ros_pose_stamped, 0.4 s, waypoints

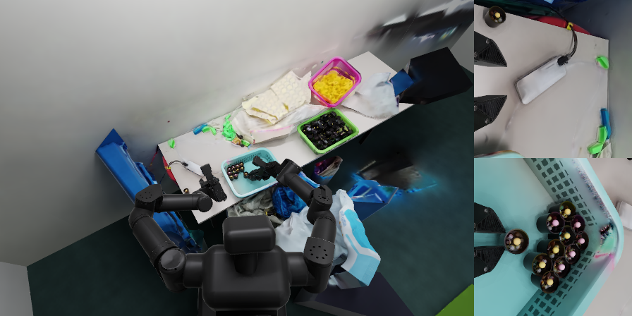R 587 -51 28, 19 59 -79, 95 -31 0, 17. L 512 206 128, 61 35 -71, 50 -86 0, 37. Camera -103 25 1388, 51 0 -86, 1 -100 0
right_pose: {position: {x: 0.5870, y: -0.0513, z: 0.0284}, orientation: {x: -0.764, y: -0.555, z: -0.265, w: 0.192}}
right_gripper: {position: 0.0167}
left_pose: {position: {x: 0.5120, y: 0.2060, z: 0.1285}, orientation: {x: -0.892, y: -0.240, z: -0.369, w: 0.100}}
left_gripper: {position: 0.0373}

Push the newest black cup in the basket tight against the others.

right_pose: {position: {x: 0.5928, y: -0.0293, z: 0.0278}, orientation: {x: -0.766, y: -0.554, z: -0.265, w: 0.189}}
right_gripper: {position: 0.0165}
left_pose: {position: {x: 0.4930, y: 0.2671, z: 0.1239}, orientation: {x: -0.872, y: -0.301, z: -0.365, w: 0.128}}
left_gripper: {position: 0.0376}
